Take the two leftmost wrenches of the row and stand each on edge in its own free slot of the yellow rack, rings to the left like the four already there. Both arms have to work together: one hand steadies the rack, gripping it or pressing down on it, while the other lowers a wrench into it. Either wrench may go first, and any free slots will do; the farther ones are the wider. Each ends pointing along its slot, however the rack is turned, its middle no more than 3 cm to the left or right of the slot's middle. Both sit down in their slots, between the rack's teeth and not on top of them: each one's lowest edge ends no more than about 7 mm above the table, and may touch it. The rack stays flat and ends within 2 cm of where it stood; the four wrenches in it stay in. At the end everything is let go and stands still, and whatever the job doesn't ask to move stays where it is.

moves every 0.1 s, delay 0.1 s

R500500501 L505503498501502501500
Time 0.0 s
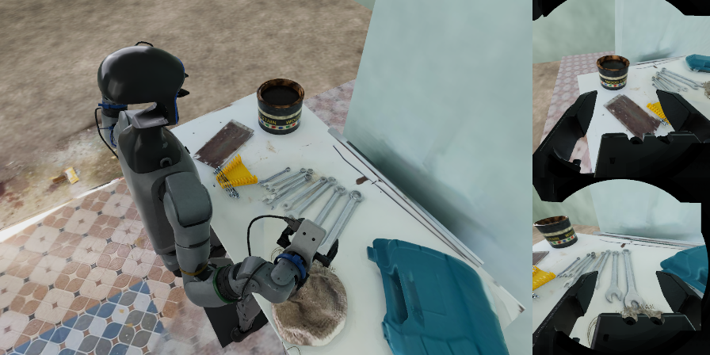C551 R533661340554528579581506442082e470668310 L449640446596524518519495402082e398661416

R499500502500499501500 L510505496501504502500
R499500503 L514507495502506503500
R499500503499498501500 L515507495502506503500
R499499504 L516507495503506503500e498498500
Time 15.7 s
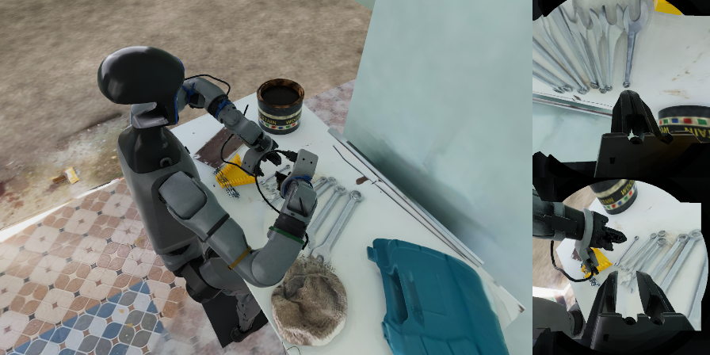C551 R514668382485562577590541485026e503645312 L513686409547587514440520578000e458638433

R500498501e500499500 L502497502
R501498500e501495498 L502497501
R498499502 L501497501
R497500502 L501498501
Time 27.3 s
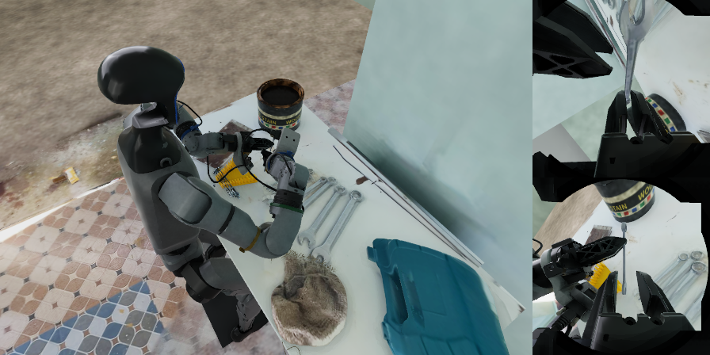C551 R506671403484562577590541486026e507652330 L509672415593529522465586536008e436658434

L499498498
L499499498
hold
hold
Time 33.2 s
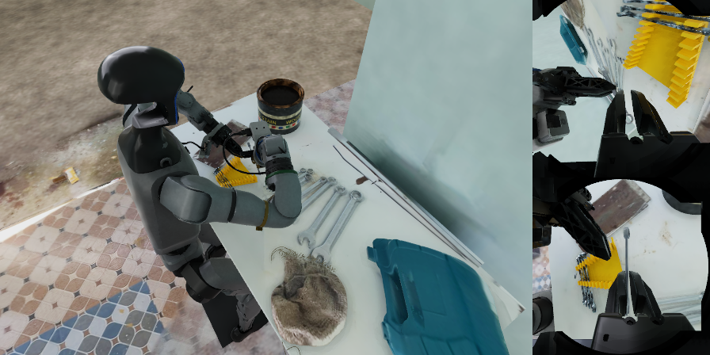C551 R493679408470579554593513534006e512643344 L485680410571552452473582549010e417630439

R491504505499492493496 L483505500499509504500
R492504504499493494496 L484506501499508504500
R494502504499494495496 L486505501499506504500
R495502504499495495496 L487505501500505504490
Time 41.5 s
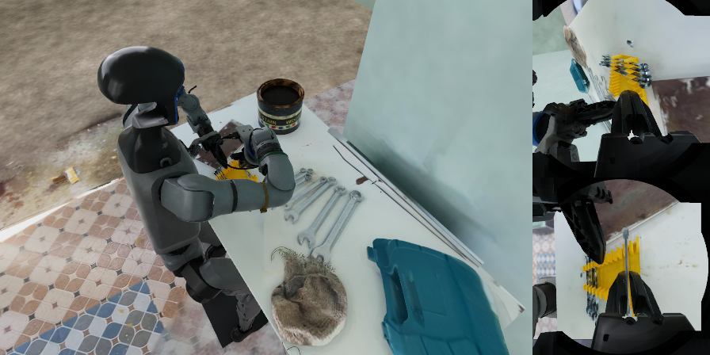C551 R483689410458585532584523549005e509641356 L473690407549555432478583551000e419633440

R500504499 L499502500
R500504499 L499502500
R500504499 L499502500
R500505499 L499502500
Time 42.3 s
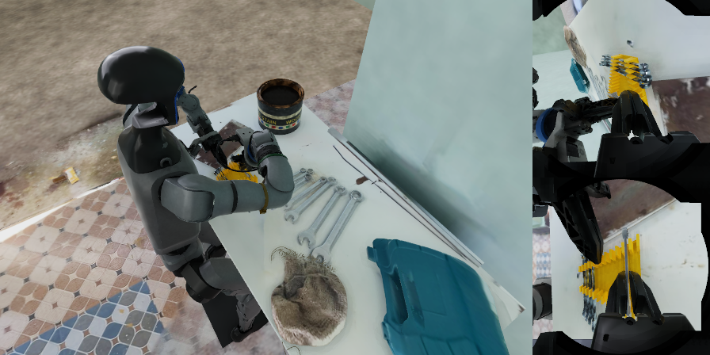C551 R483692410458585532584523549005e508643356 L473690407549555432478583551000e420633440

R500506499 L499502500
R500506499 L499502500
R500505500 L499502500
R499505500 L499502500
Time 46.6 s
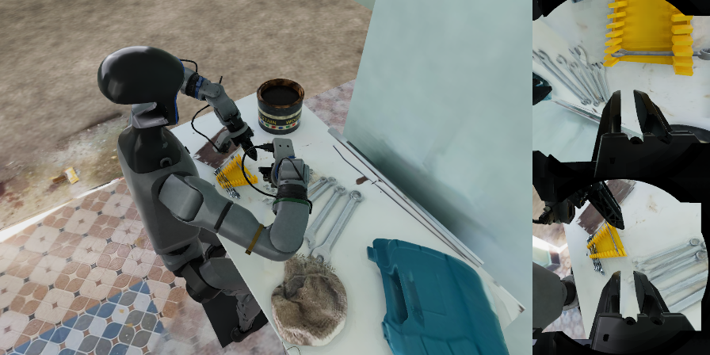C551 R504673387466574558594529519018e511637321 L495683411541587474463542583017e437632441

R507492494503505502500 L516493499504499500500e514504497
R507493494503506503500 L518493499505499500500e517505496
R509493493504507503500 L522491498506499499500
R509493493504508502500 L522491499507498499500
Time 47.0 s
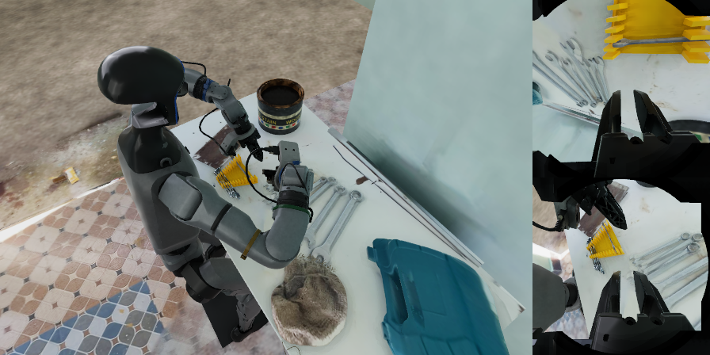C551 R506671384467572561594531513018e509636317 L499684411538591482460534585017e443634440

R510493493504509502500 L522490499507498499500
R508493495503506501500 L516492499504498499500
R507493496503506501506 L515495497504499499500
R507494495503506502506 L517496495505499499500
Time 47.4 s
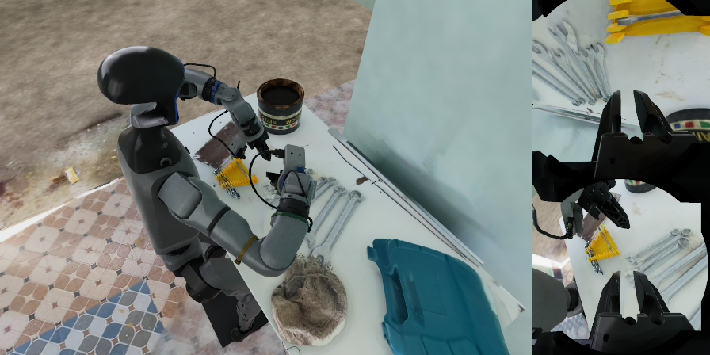C551 R509670382471569566594533506019e507636313 L504683411537592491458525587017e450634438

R508495494503507502500 L521496494506499499500
R509494495503507502500 L521497497507498499500
R509494495503508502500 L521497497507498499500
R509494494503508502500 L520497497507498499500
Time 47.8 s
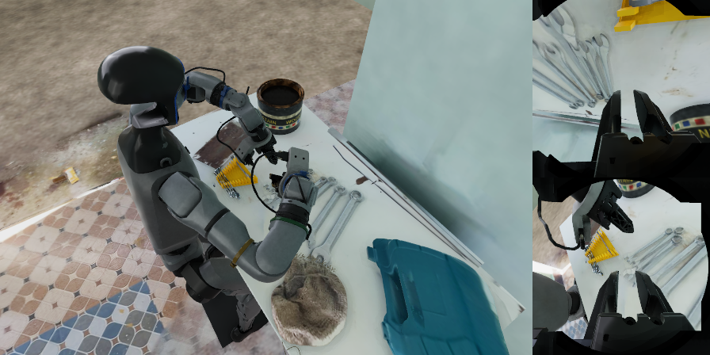C551 R510669380474567570594535501023e505635310 L509685409535594498457518589017e456634435

R509494494503508502500 L520497497507499499500
R509493495503507502500 L520497498507499499500
R509494495503507502500 L519497497506499499500
R509494495503507501500 L518496497506499499500
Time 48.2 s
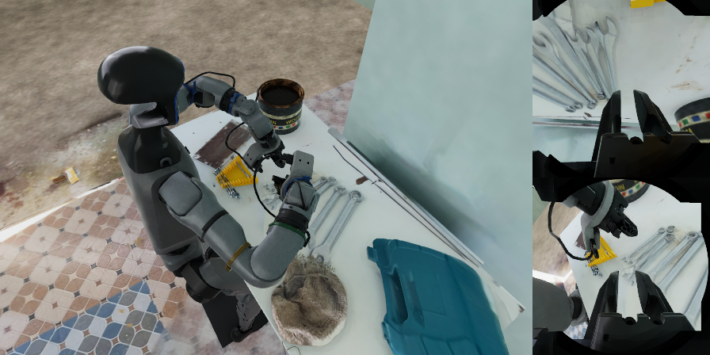C551 R512668378478564574592538495023e503635308 L514687408532594507455509589017e463635430

R508495495502507501500 L517496497505499498500
R507495496502506501500 L516495498505499498500
R507495496502505501500 L515495498504499498500
R507496496502505501500 L514495498504500498500
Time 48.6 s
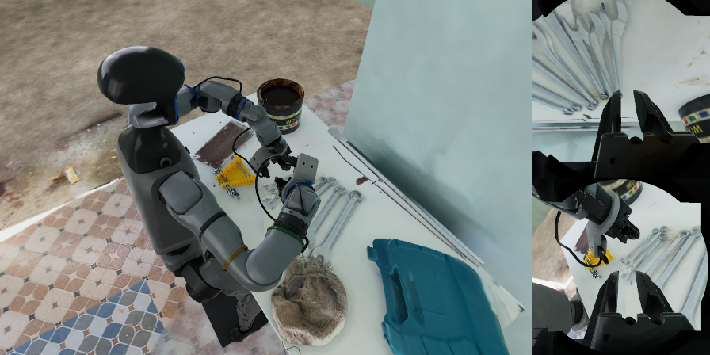C551 R514667377482562576591540490023e502634306 L518688406531594513454502589017e467635425

R506496496501504500500 L512494498503500498500
R504497498 L510496498502501498500
R503497498 L508497498
R503498499 L507498498500501497500
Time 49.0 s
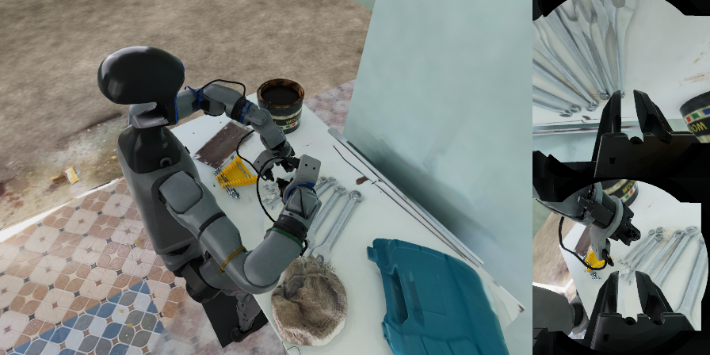C551 R515666376484561577591540487023e501634305 L520689406530594517453498588017e469635422

R503498499 L507498498499501497500
R502499499 L507499497499501497500
L507499497499501497500
L506499497
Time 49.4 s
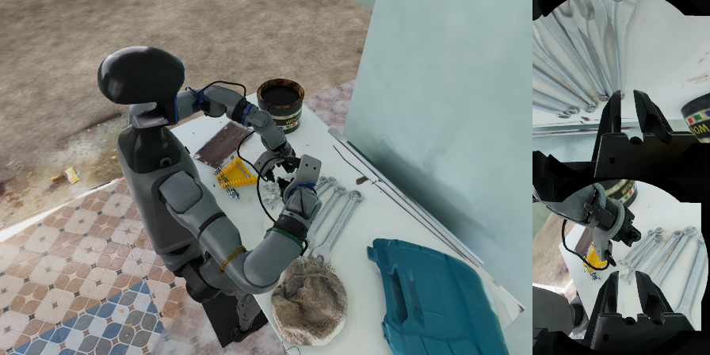C551 R516666376484561577591540486023e501634305 L521690407530594518453498588017e470636421

L506499497
L506498497
L506498497
L506498497
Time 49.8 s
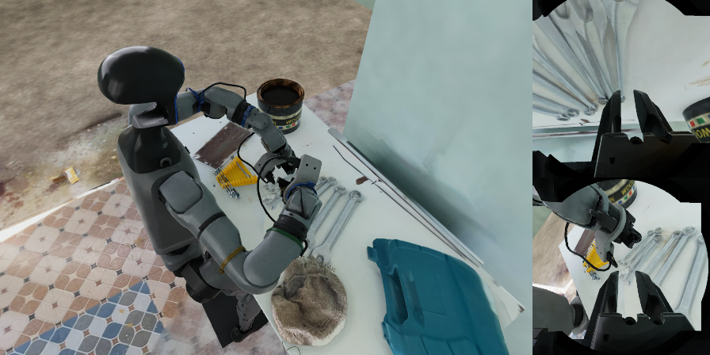C551 R516666376485561578591540486023e501633305 L521692407530594517453499588017e470637421

L506499496
L506498496
L506498497
L505498497
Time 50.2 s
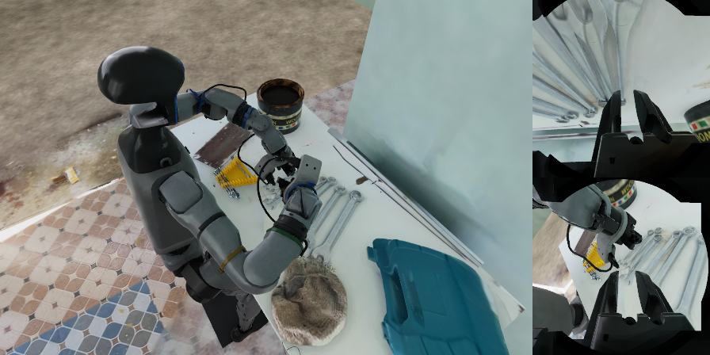C551 R516666376485561578591540486023e501633305 L521694407530594517453499588017e470638421

L505497497
L505495497
L505495497
L504496496
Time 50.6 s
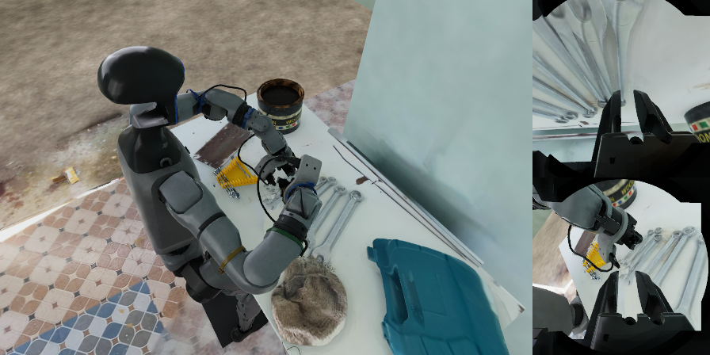C551 R516666376485561578591540486023e501633305 L521694407531594518453499588017e470638421

L504495496
L504496497
L504496498
L503497499
L502497500
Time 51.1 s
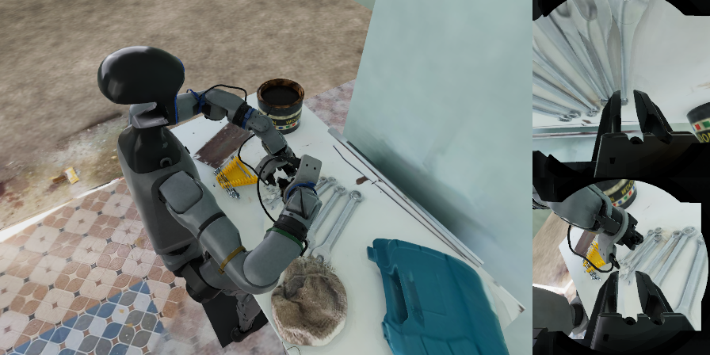C551 R516666376485561578591540486023e501633305 L522693406532593517454500589017e470638420

L501498500
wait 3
L500500501
L500501501501501500500
L500502501
L500503501
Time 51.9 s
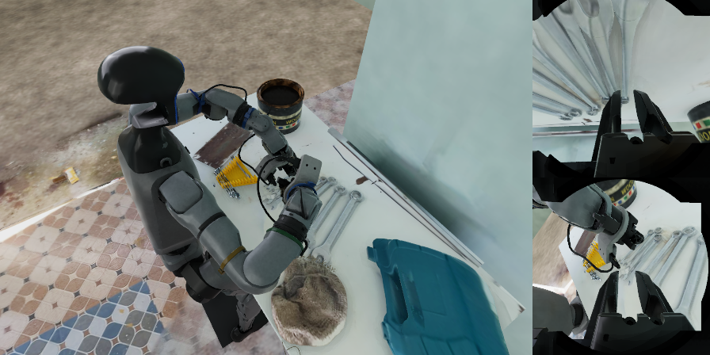C551 R516666376485561578591540486023e501633305 L523693406533593517454500589017e470637420

L500504500
L499505500
L498506499
L498507500
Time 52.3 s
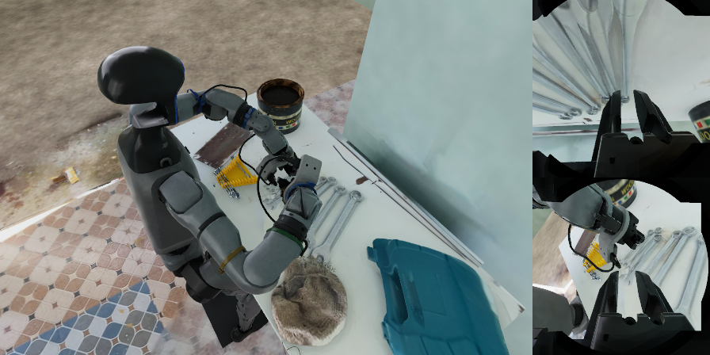C551 R516666376485561578591540486023e501633305 L523693406533593517455500589017e470638420

L498508500
L498508500
L498507499
L498506499
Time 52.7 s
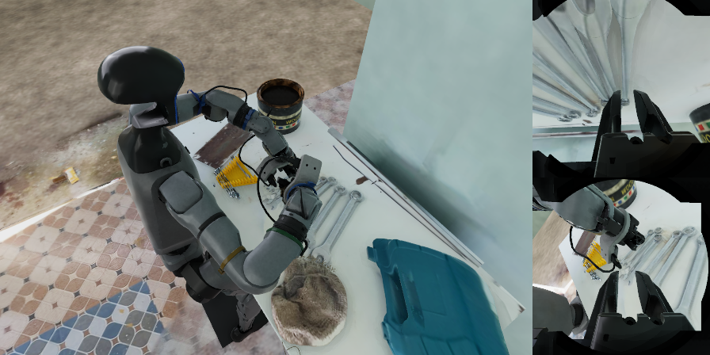C551 R516666376485561578591540486023e501633305 L523694406533593517455500589017e470638420

L498505499
L498504500
L498504500
L498504500
L498503500
L499502500
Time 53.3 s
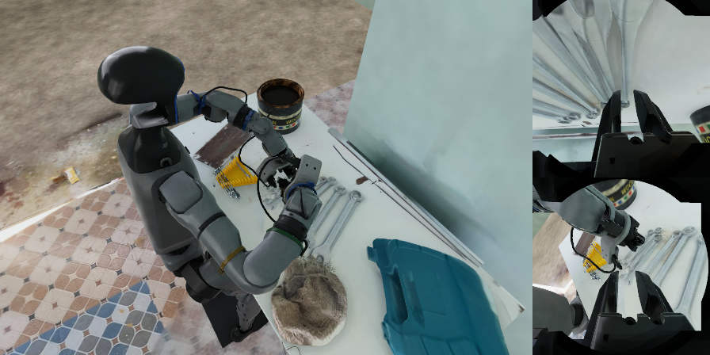C551 R516666376485561578591540486023e501633305 L523695406533593517455500589017e470639420

L499502499
L499502500
L499502500500500501482
L499502500500500501482
L498502498499500501492
L498502498499500501492
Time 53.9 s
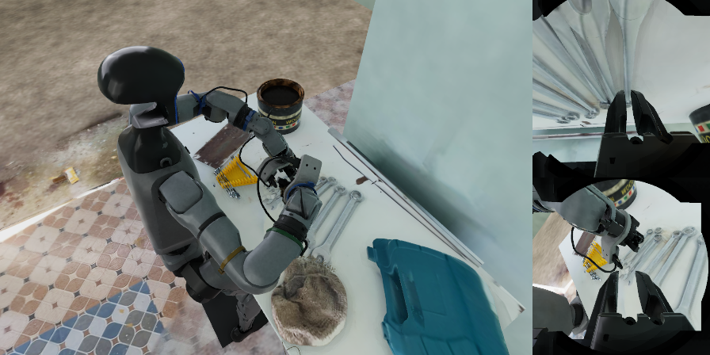C551 R516666376485561578591540486023e501633305 L523695406533593518454499589009e470639420

L498502498499500501492
L498502499
L498502498
L498502499
L498502499
L498502498
L498502499
L498502499
L498502498
L498496499498499499492
L499490499498498497492
L499484498497498495492
L502479498496497494492
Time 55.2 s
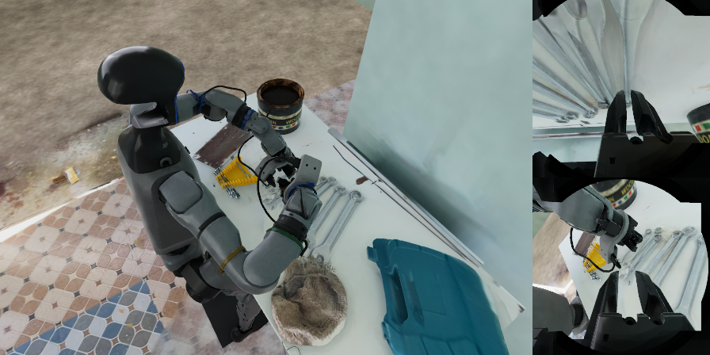C551 R516666376485561578591540486023e501633305 L522694407534592518454500589009e470638421

L502478498495497493492
L503478497495497493492
L504480497496497494492
L500482499494494489492
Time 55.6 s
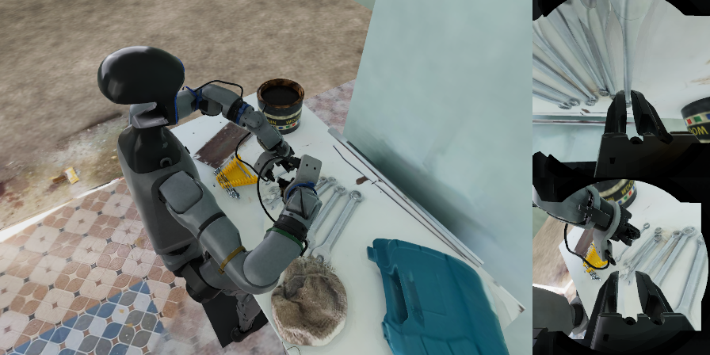C551 R516666376485561578591540486023e501633305 L522689407539591515451506587009e467637425

L496482503492491484492
R498501506 L495483503492491482492
R496502511 L498482499492493482492
R493504514 L499483500493494483492
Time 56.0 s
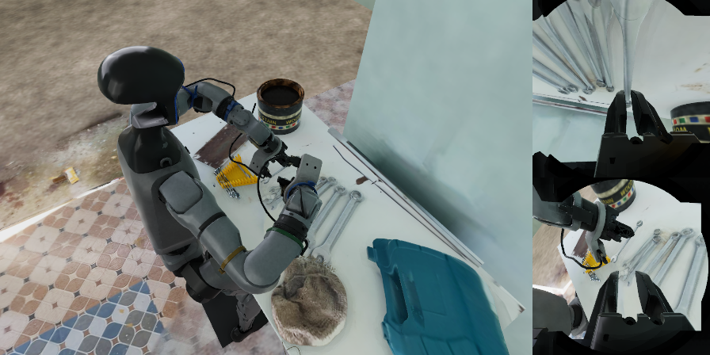C551 R516665377486561578591539486023e501634305 L519687408550586512445520581009e460639431

R492506514 L499483502493494483492
R491505515 L499483502493494483492
R491505515 L499483502494493484492
R491506515 L498482503494493484492
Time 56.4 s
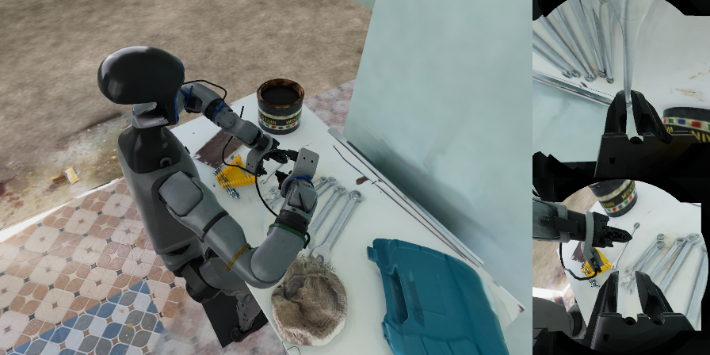C551 R515666382486561578591539485023e504637309 L517684409562578510443536574009e454643434

R491506515 L498482504494493483492
R491506514 L498483504494493483492
R491505514 L498482503493493483492
R491505515e504514515 L497482504493493483492
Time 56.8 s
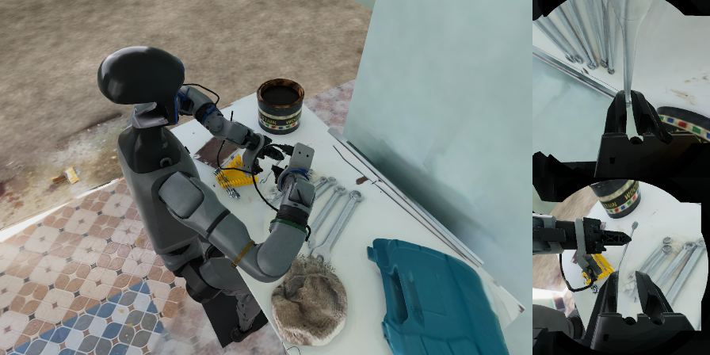C551 R513668388486561578591539485023e506640313 L515682410572568511443550566009e448647436

R492505515e504515516 L497482505494493483492
R493504514 L498482504495494484492
R495501513 L498482504495494484492
R493502513 L497484505495494486492e486512498
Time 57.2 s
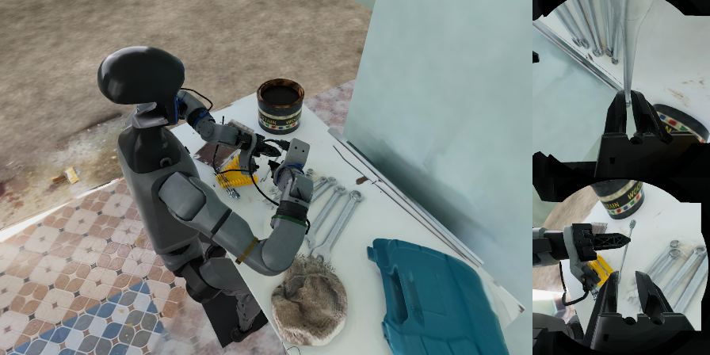C551 R511669393486561578591540485023e507644317 L513679412581558512447563557009e443650436

R493504511 L498485504496495487492
R493503510 L499484504497496488492
R494503510 L499484503497496488492
R493502510e500510511 L498487503497496489492
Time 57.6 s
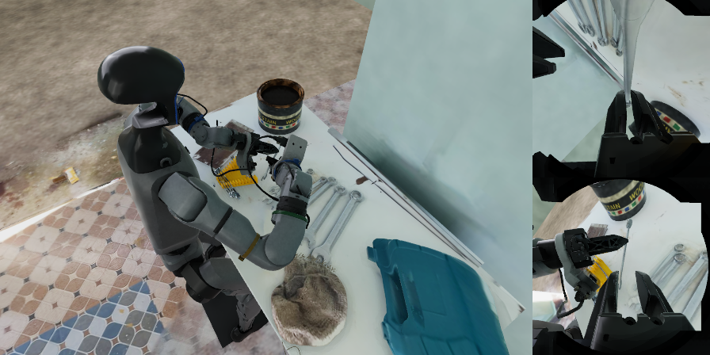C551 R510670396486562577591539485023e508646321 L511677413586549515451571550009e439654435

R494502509e500510511 L498488503497496490492
R495501507 L498488502497497491492
R498501506 L498488501497498492492
R497500506 L499489501498498493492
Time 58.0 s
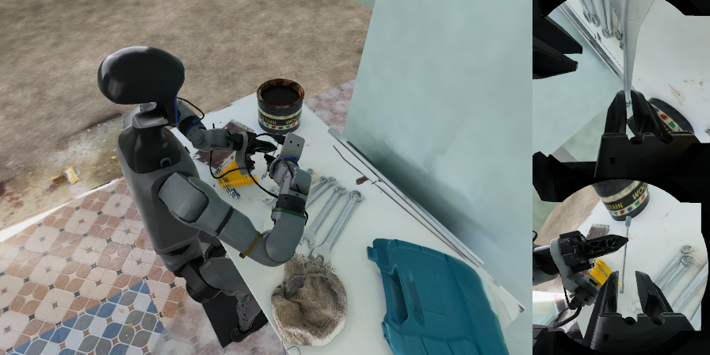C551 R508671399485562577590540485023e508648324 L510676414589542517455577545009e437656434

R496500506 L499490501498498493492
R495501506 L499491501498498493492
R495501507 L499491501498498493492
R494501507e498508509 L499490501498498494492
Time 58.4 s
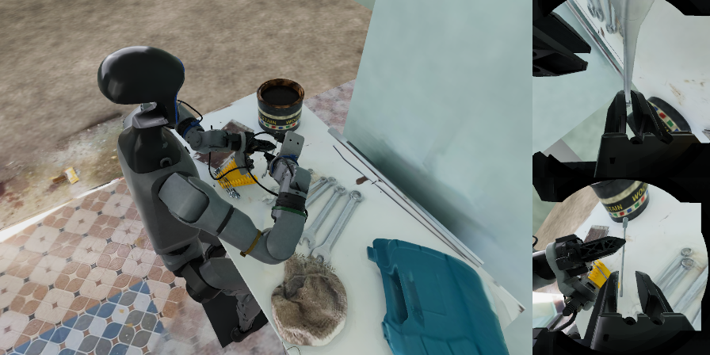C551 R508671400486562577590540485023e508649325 L510675414591538518458580543009e435657434

R495500507e498508509 L498491501498498494492
R496500506 L498491501498498494492
R498500505 L498491501498498493492
R496500506 L498490500497498493492
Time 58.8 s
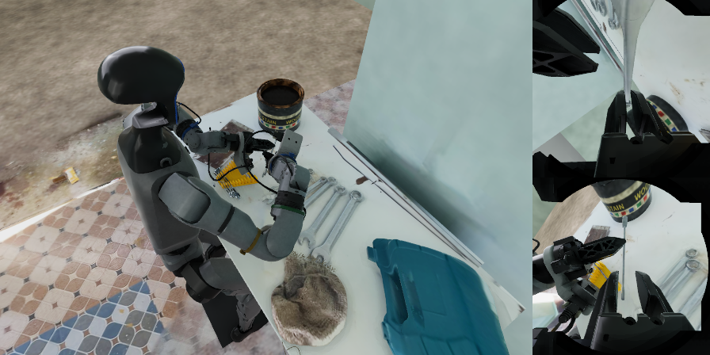C551 R507671402485562577590540485023e508651328 L509674415592535520460582540009e434658433

R496500506 L498490501497498493492
R495501507 L498490501498498493492
R495500506 L499491500499499494492
R496500504 L500492499499500496492
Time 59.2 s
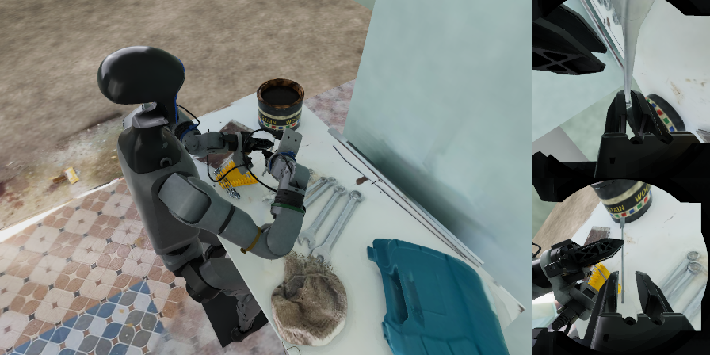C551 R507672403486562577590540485023e508651329 L508673416593531522463585537009e433659433

R496500503e498505505 L500494500
R496499503e498505505 L500495500
R497499502 L500495500
L499497500
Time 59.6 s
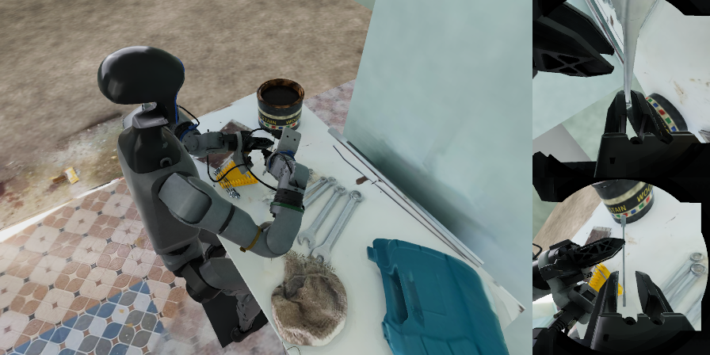C551 R507672404485562577590540485023e507652330 L509672415593529522465586537009e433660432

R497499501 L499498500
R497499501
R498499501
hold
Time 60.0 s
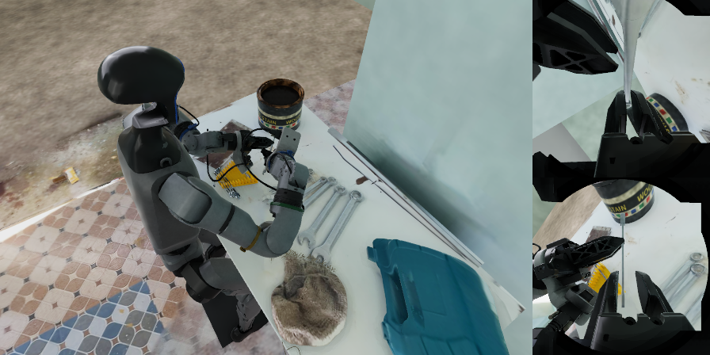C551 R506672404485562577591540486023e507652330 L509671415594528521466587536009e433660433

hold
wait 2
R498500505
R497500509
R497501510
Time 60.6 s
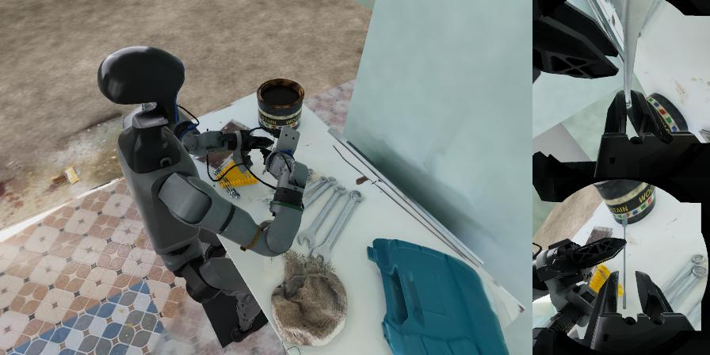C551 R506671405485561578591539487023e507652331 L508671415594528521466587536009e433660433

R498503507
R499505506500501501491
R499506506500500501491
R499507506499500501495
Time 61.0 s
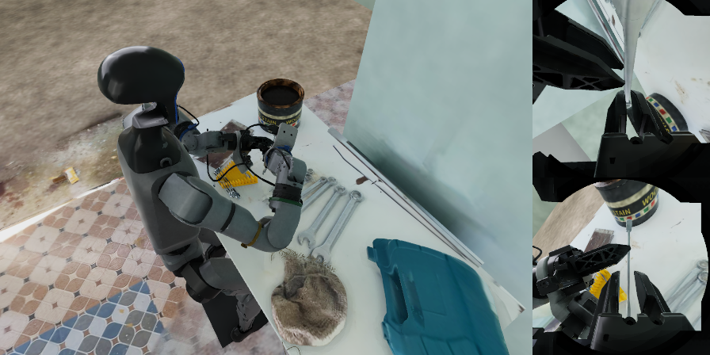C551 R505671408485561578591540487018e507653334 L508671415594528521466587536009e433660433

R500507504e496506507
R500504503e496506506
R501503501
R502503500500501500485
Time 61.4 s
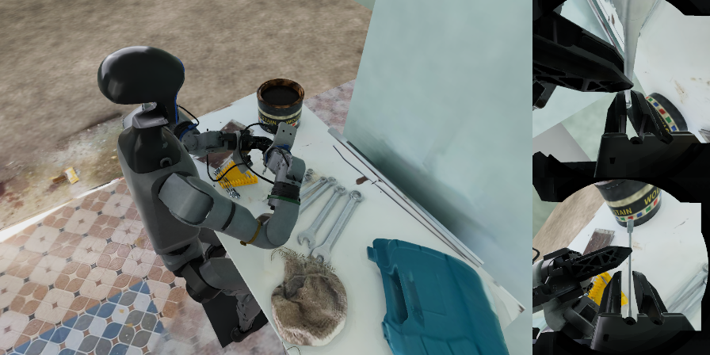C551 R504673410484561577591540487015e506654336 L508671416593528522465587536009e433659433

R501503500500501500485
R498501500
R498501500
R498501500
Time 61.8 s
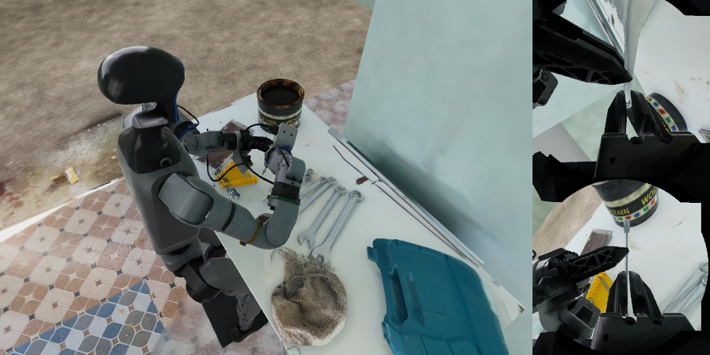C551 R505673410485561578591539486005e506655336 L508671416593529522465587536009e433660433

R498501500
R498501500
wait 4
L500499500500500499514
L500500500500500499509
L500500500500500500506
hold
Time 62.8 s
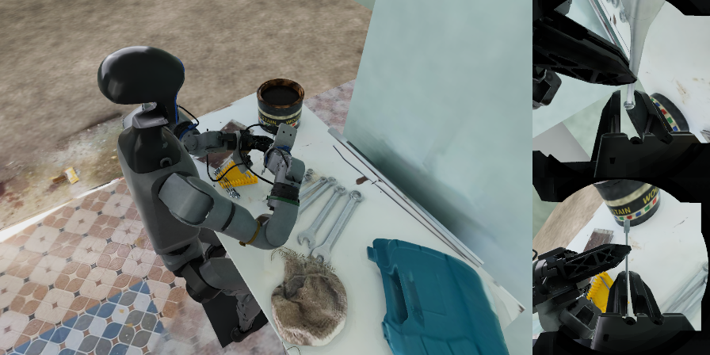C551 R504673410484561578591540486005e506655336 L509671415594527521467587537018e433660433

hold
hold
L494500499500502501500
L488500497499505502500
